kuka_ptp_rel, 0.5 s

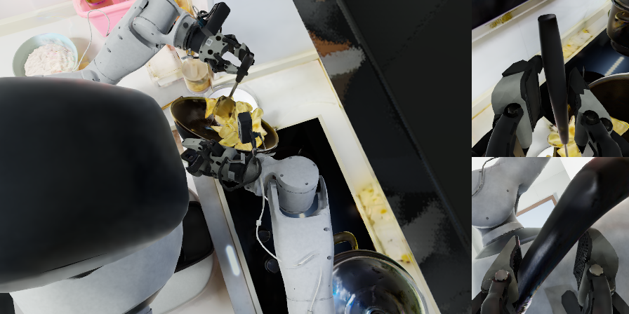R joints 2 -65 3 -101 81 29 61, 181 110 378, -73 64 -25, -6 -42 -90, 52. L joints 98 -61 -127 -128 15 -48 -50, 372 266 381, 68 -73 -11, -73 -67 -9, 20. Camera 217 -107 1026, 9 26 -96, 95 -32 0

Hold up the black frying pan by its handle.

R: PTP_REL {A1 -0.10, A2 0.00, A3 0.09, A4 -0.02, A5 -0.12, A6 -0.10, A7 -0.03}
R: GRIP(43.6)
L: PTP_REL {A1 0.76, A2 0.02, A3 -0.66, A4 -1.67, A5 -0.80, A6 1.10, A7 -0.44}
L: GRIP(0.0)
